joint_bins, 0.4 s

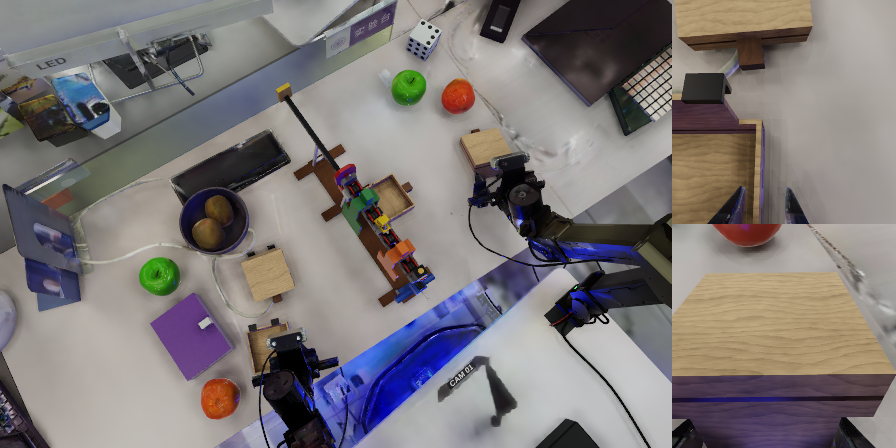R joints 2 86 17 35 22 16, 334 -355 16, 75 -35 -56, -43 -90 0, 62. L joints -6 80 26 9 13 15, 324 224 29, 63 -30 -72, -44 -90 -1, 22. Camera 277 158 1062, 17 -16 -97, -63 -77 1

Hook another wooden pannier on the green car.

128 128 128 128 128 128 62 126 139 130 137 127 127 64
